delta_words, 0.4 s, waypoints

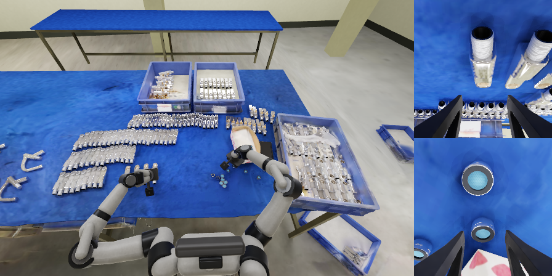R 193 990 590, 7 100 5, -61 0 79, 42. L -310 939 492, -8 84 54, -99 1 -15, 45. Camera 1013, 1 77 63, 100 -2 0

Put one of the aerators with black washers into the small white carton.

R right 1 down 7 tipaway 0 open 2 L right 1 up 4 near 4 tipnear 1 open 1
